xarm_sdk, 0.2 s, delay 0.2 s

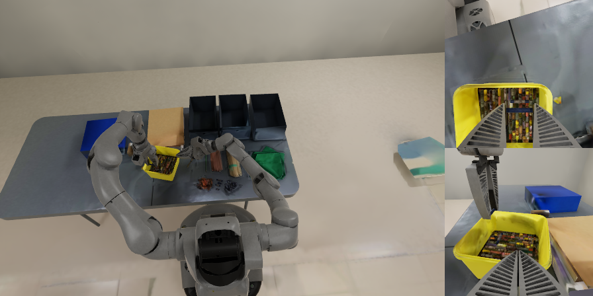R 592 211 124, 8 89 -45, 100 -9 1, 0. L 534 355 144, 2 -1 -100, 27 96 0, 42. Camera -184 -6 1325, 56 -3 -83, -7 -100 -1
right.set_servo_cartesian([592.2, 211.3, 124.3, 179.0, -63.2, 85.9])
right.set_gripper_position(0)
left.set_servo_cartesian([533.6, 354.6, 144.3, -179.9, 1.3, 164.5])
left.set_gripper_position(294)

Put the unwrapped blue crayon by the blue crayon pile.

right.set_servo_cartesian([592.1, 211.2, 124.3, 178.9, -63.2, 85.9])
left.set_servo_cartesian([533.7, 353.4, 147.0, -179.6, 1.4, 164.6])
left.set_gripper_position(247)
